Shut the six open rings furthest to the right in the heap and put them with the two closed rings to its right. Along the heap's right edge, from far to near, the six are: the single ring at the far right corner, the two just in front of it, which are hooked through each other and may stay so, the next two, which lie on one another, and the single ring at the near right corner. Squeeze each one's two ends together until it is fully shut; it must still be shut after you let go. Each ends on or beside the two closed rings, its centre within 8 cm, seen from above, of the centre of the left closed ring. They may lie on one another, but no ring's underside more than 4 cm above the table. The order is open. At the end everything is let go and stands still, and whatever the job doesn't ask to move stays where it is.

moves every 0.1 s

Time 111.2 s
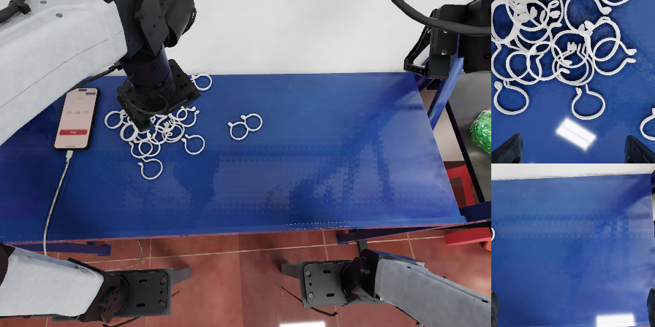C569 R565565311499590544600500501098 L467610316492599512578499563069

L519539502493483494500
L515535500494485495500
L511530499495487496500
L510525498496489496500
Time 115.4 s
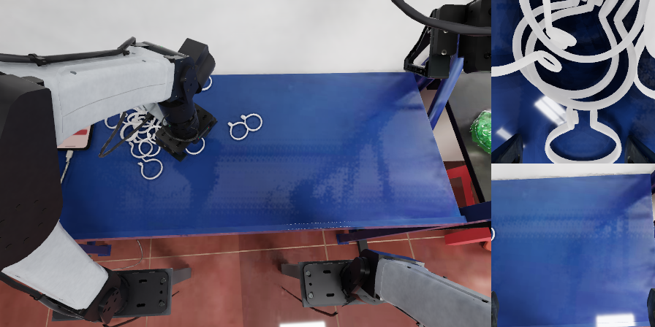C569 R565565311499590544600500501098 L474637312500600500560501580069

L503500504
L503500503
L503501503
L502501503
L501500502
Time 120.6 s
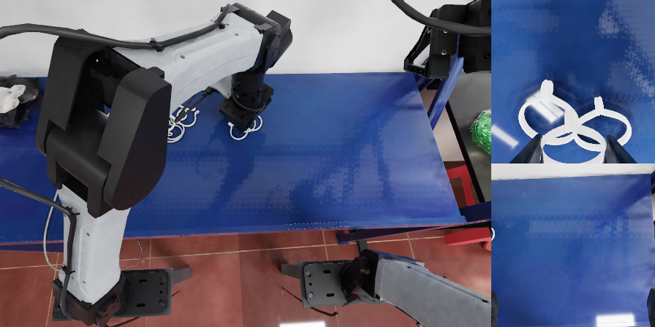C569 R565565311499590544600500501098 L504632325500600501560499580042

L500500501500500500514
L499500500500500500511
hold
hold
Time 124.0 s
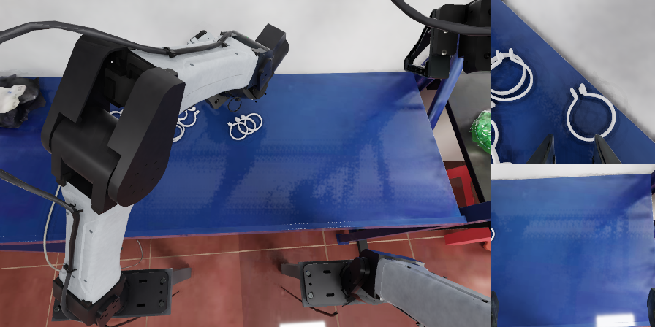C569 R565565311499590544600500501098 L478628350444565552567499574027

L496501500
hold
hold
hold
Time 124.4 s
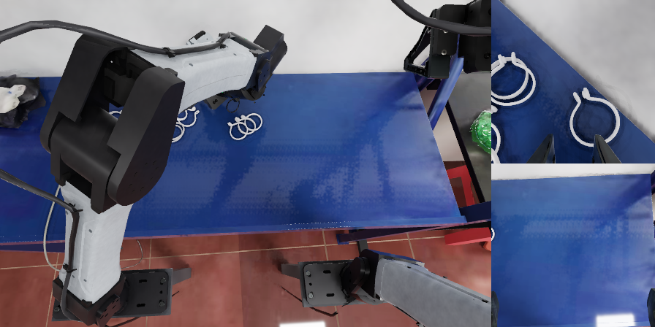C569 R565565311499590544600500501098 L477628350443564552567500574027

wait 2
L496506503
L492512506
L490515509
L491516509
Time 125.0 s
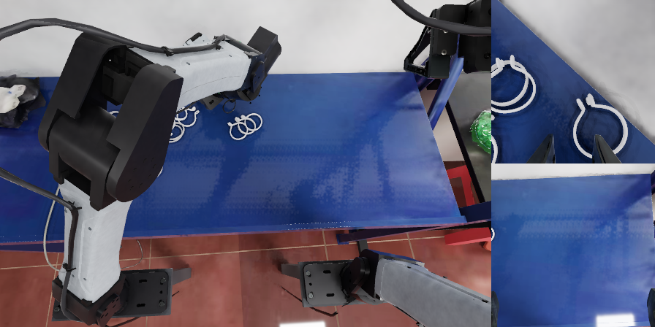C569 R565565311499590544600500501098 L474630351443564551567500574027

L495512508
L498511506
L499509506
L498510505
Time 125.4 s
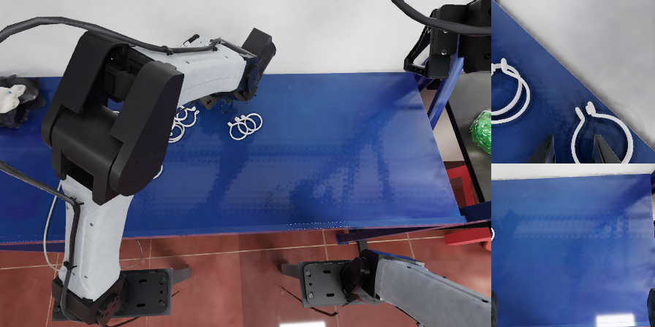C569 R565565311499590544600500501098 L473633353443563552567500574027

L497511504
L498511504
L498511504
L500509503
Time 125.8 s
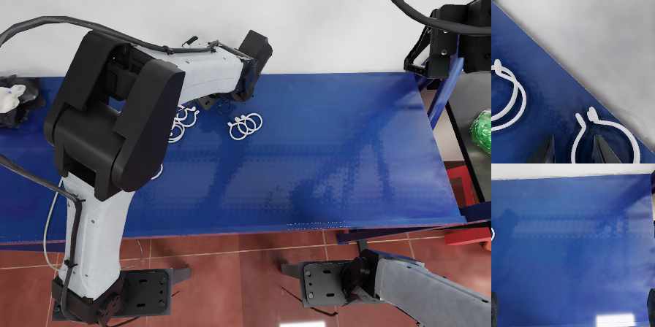C569 R565565311499590544600500501098 L472635354442563552567500574027

L500506502
L501505501
L501504501
L501504500
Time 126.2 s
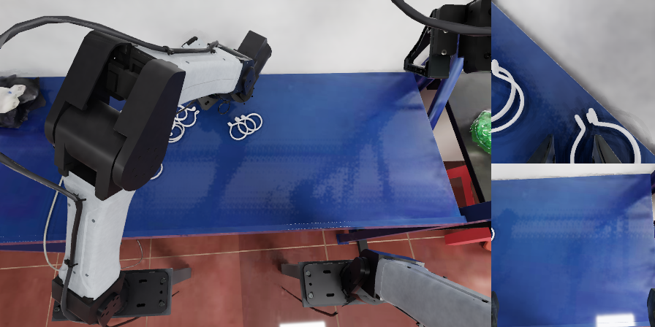C569 R565565311499590544600500501098 L472635354442563552567500574027

L501504500
L501504500
L501504500
L501503500
L502502500
hold
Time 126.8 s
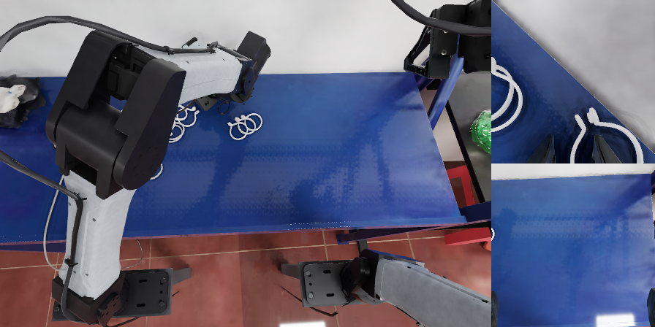C569 R565565311499590544600500501098 L472636354443564552567500574027

hold
hold
hold
hold
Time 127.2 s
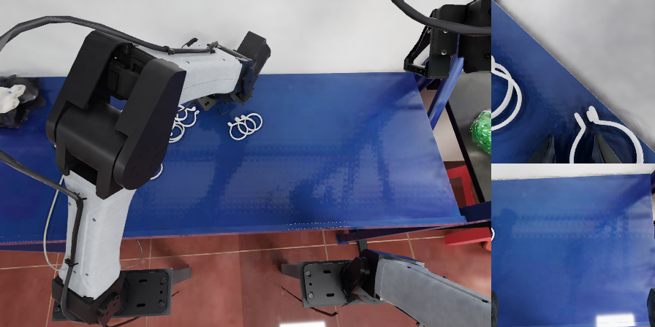C569 R565565311499590544600500501098 L472637354443564552567500574027

L501499500500501500487
L500499500500501500487
L500499500500500500493
hold
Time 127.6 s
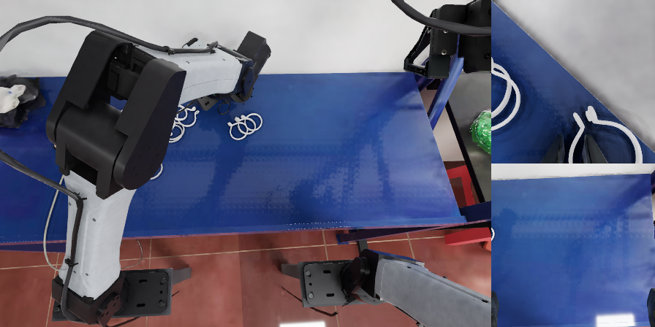C569 R565565311499590544600500501098 L472637354443564552568500574015

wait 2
L500499500500500500495
L500499500500500500495
L500499500500500500495
hold
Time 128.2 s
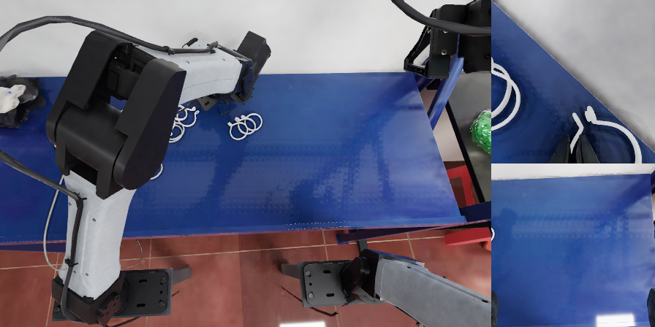C569 R565565311499590544600500501098 L472637354443564552568500574006

hold
hold
hold
hold
L500499500500500500495
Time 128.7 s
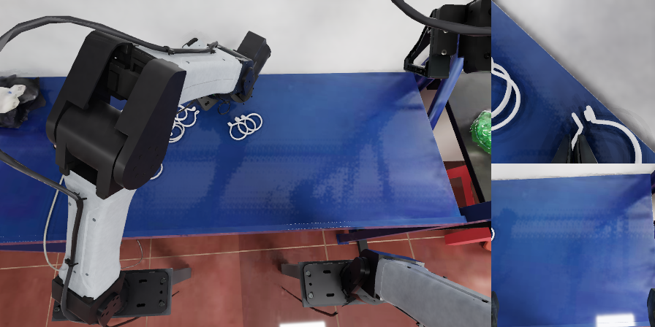C569 R565565311499590544600500501098 L472637354443564552568500574005

L500499500500500500495
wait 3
L500494499
L501489498
L505481488
L510472478
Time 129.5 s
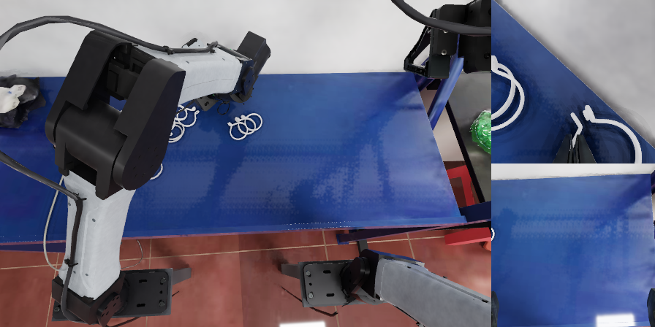C569 R565565311499590544600500501098 L472636353443565551567502574004

L514474467
L518480463
L515488465503499499497
L509494473503498500497
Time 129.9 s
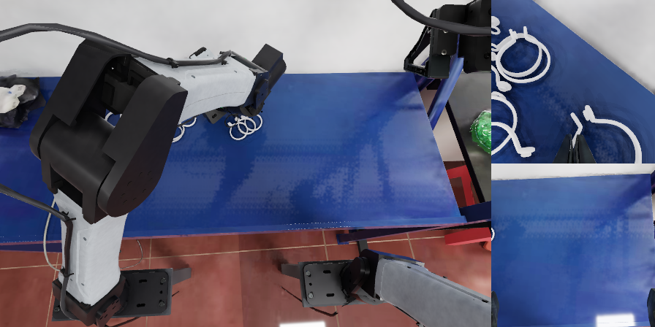C569 R565565311499590544600500501098 L478633342445566551569502572004

L504497480503497500497
L503497486504497500497
L502496489504498500497
L502496490504499500497
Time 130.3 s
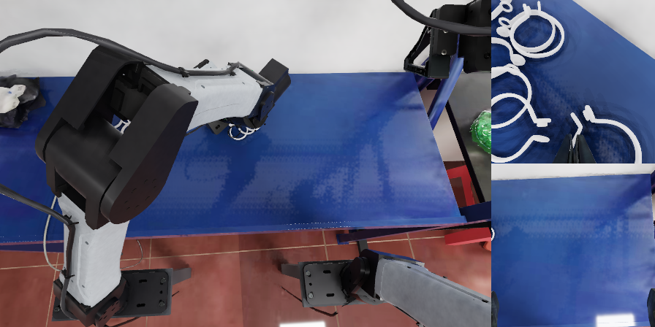C569 R565565311499590544600500501098 L479635338444566550568502573004

L502496491504499500497
L503496493505499500497
L503493497505499500497
L502495499505499500497
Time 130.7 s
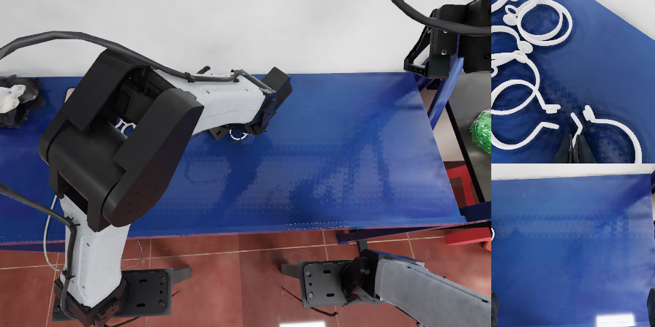C569 R565565311499590544600500501098 L479636335443566550568502574004

L501498499504499500497
L501498500504500500497
L501497500504500500497
L501497500503500500497
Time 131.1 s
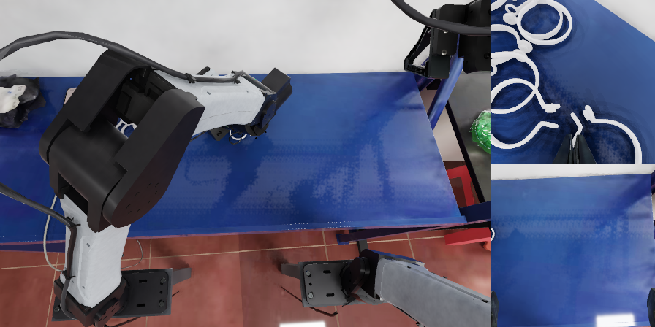C569 R565565311499590544600500501098 L479637335443565550567501574004

L501497499
L501497499
L501497499
L501497499
L501497499
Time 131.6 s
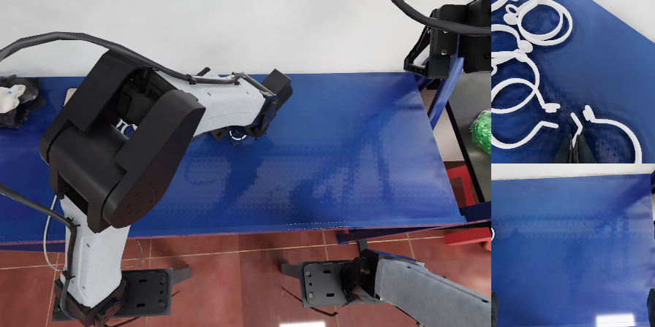C569 R565565311499590544600500501098 L479637335443564551567500574004

L501497499
L500497500
L500498500
L500498501
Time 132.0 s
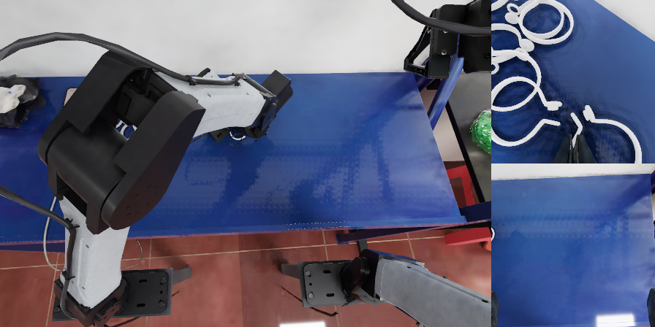C569 R565565311499590544600500501098 L479636335443564551567500574004

L500498501
L500498501
L500498501501500500514
L500498501501500500514
L500499501501500500511
hold
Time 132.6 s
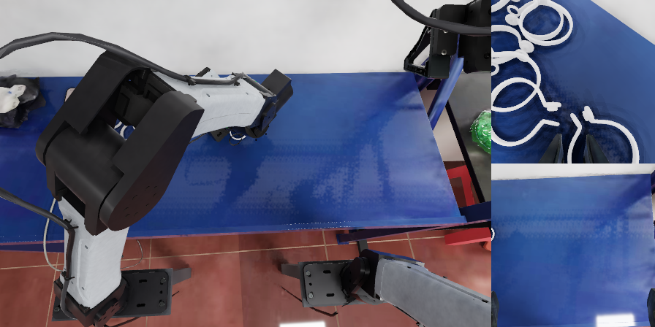C569 R565565311499590544600500501098 L480636335444564552567500574017

hold
hold
L500495500
L500491500499500500500
L500487500497498497500
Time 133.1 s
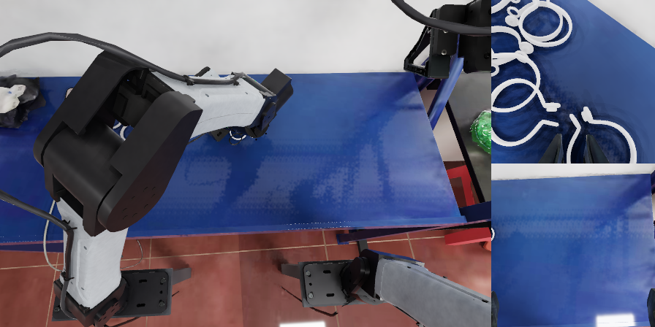C569 R565565311499590544600500501098 L480635335444564552567499574017

L500484500493497494500
L502487501489494488500
L503491501486492483500
L501498499483491481517
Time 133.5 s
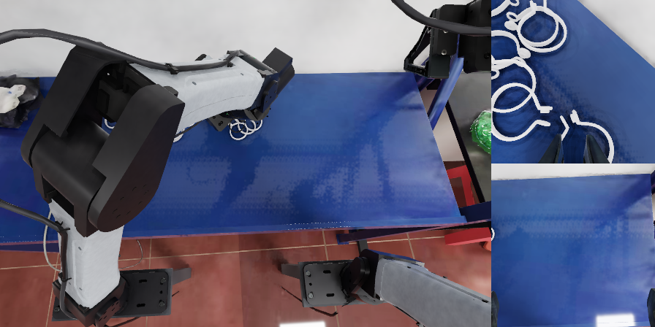C569 R565565311499590544600500501098 L481630337448571547565497576017

L501502495481491480517
L504505493480492479526
L506507493480492478517
L507509493480492478526
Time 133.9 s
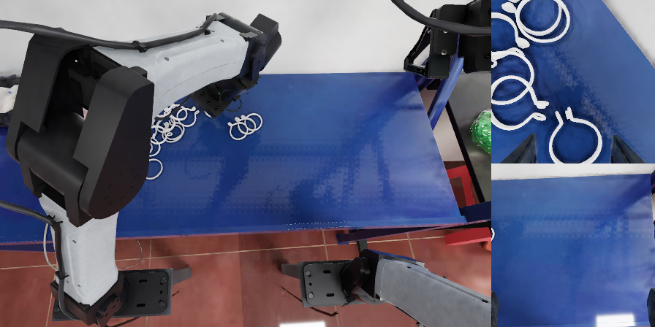C569 R565565311499590544600500501098 L481627339462587532556494583054

L508512493480492478517
L508516492480492478509
L509519491479492477500
L509521491480493477500
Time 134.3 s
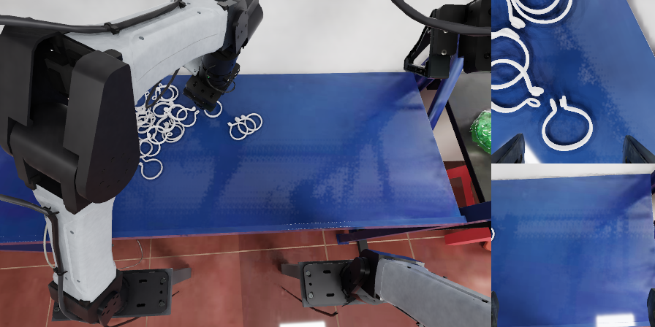C569 R565565311499590544600500501098 L482627340479596518548494587067

L510519492481493477500
L510517492484494481500
L510516492486496484500
L509520492489498489500
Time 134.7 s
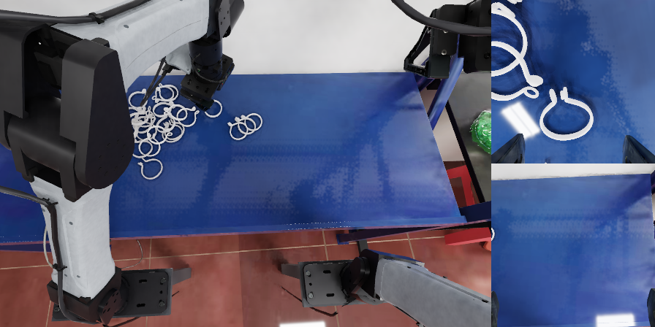C569 R565565311499590544600500501098 L483628339494599508542495590067

L507522493491499492500
L505522495493499495500
L503524496493499496500
L502526496494499497500
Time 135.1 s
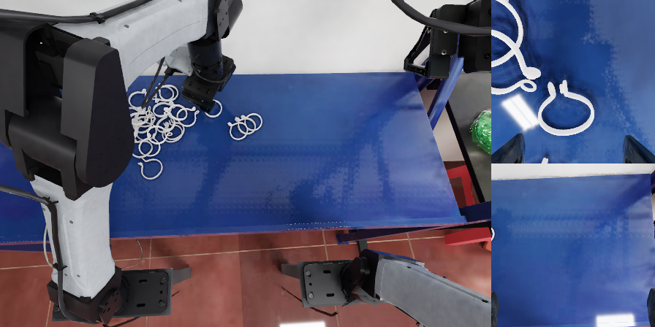C569 R565565311499590544600500501098 L484629339498600507542495591067

L501528496494499498500
L501526495494499498500
L501525497494499498500
L501524497494499498500
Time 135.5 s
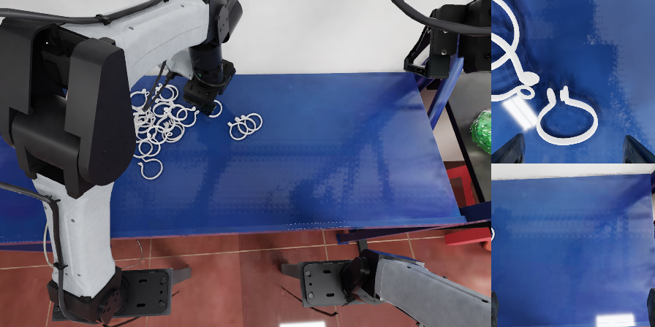C569 R565565311499590544600500501098 L484632339498600506542495591067

L501522496494499498500
L501520496494499498500
L501519495494499498500
L501518495494499498500
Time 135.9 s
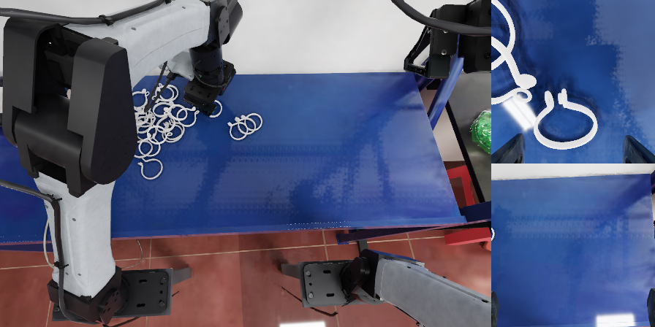C569 R565565311499590544600500501098 L484633339498600506542496591067

L501518495494499498500
L500516496495499498500
L500509498497499498500
hold
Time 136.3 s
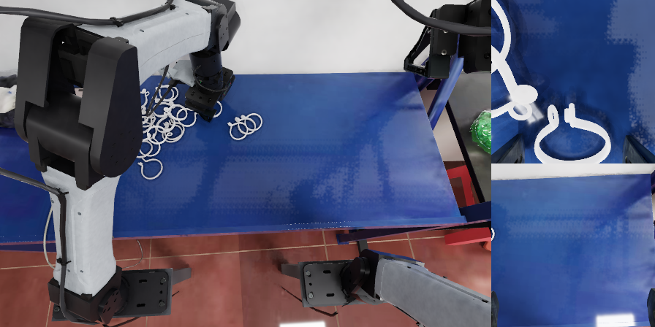C569 R565565311499590544600500501098 L484638338499600501541500591067

hold
hold
hold
hold
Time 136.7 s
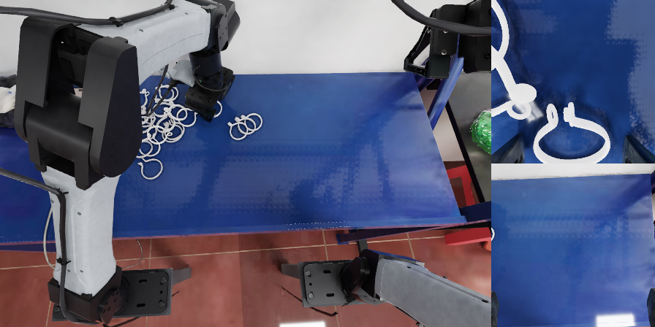C569 R565565311499590544600500501098 L485638338500600501541499591067

L500499500501500501467
L500499500501500501467
L500499500500500501482
L499499500500500501493
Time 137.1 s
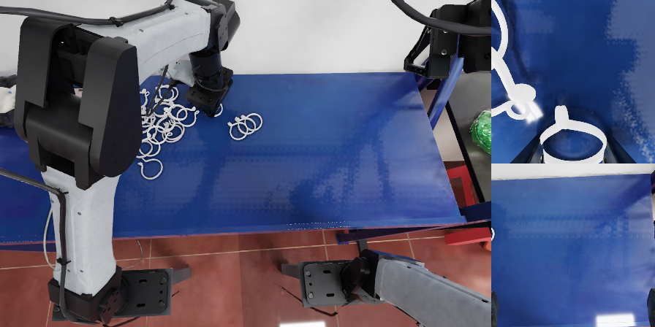C569 R565565311499590544600500501098 L485638338500600501541499591041

L499499500500500501493
L499499500500500501493
L499494500500501501460
L499489500
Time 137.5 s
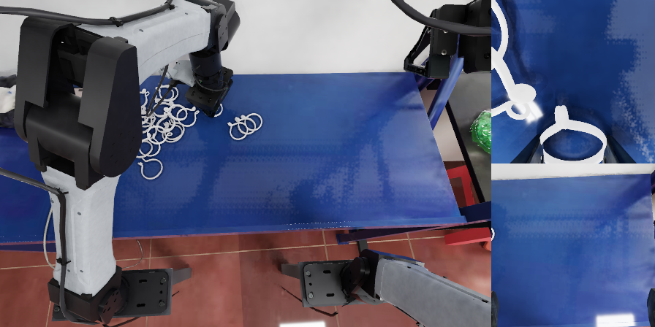C569 R565565311499590544600500501098 L485637337500600500541500591041

L502479499500506501490
L504470499501511500490
L511466497501518500490
L517465493501523500490
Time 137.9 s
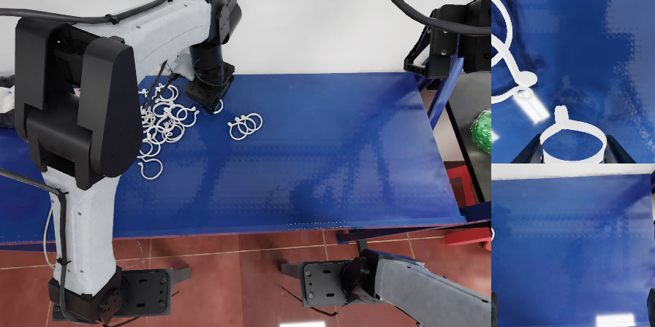C569 R565565311499590544600500501098 L486633337500600500548500588041

L524467490501527500490
L527470488501529500490
L528476487501529500490
L529480487501529500490
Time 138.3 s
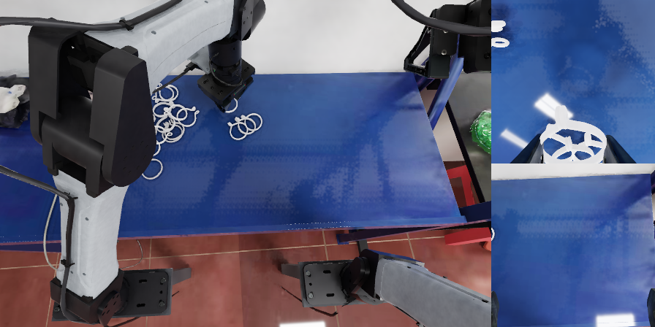C569 R565565311499590544600500501098 L495627334500600500569500573041

L529486487501529500490
L529491488501528500490
L519495492501521500490
L516502494501519500490
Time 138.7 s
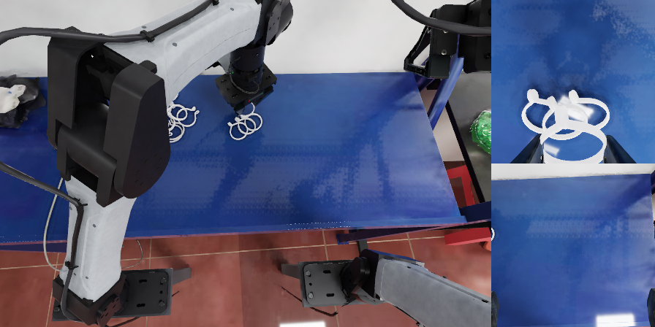C569 R565565311499590544600500501098 L503624330501600501584498554041

L514507496500518501490
L514510496500517501490
L512513498500514501490
L510512500501511500490
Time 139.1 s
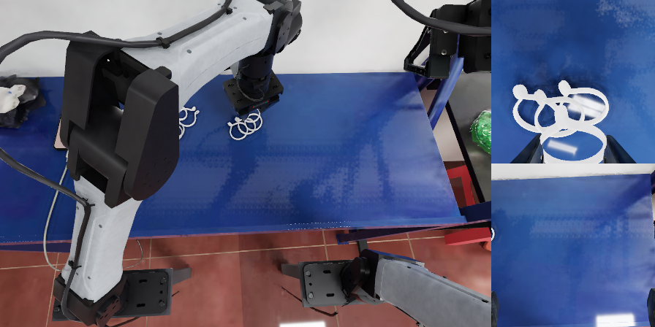C569 R565565311499590544600500501098 L506627328500600500590500543041

L506511503502509499490
L504512502502508500490
L504512501501507500490
L504511502501505500490
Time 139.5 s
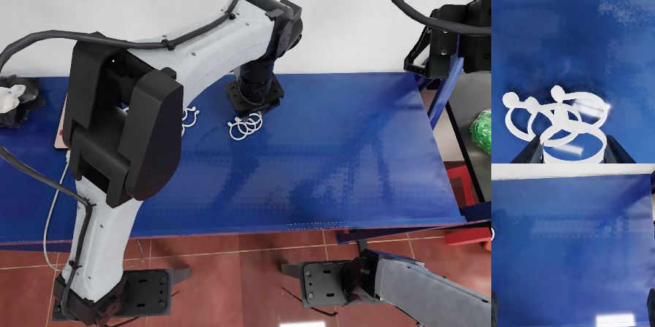C569 R565565311499590544600500501098 L507629328501600500592499539041

L504512502501504500490
L503512501500504500490
L502510500500503501490
L502508500500503500490
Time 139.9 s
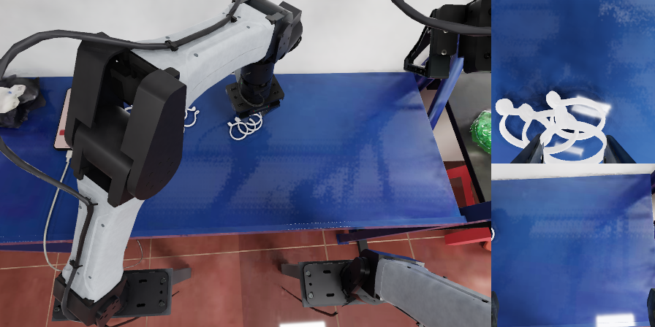C569 R565565311499590544600500501098 L507631329501600501592499538041

L502506500500503500490
L502506500500503500490
L502504500500503500490
L502504500
